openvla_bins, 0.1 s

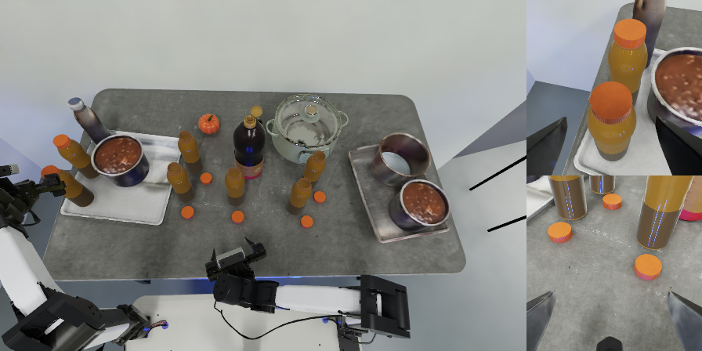R -95 206 837, -34 -47 81, 93 -32 21, 88. L -584 13 759, -23 -40 89, 97 -20 16, 69. Camera 949, 5 -45 -89

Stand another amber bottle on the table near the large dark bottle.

128 128 128 128 128 128 254 129 128 129 128 128 128 199
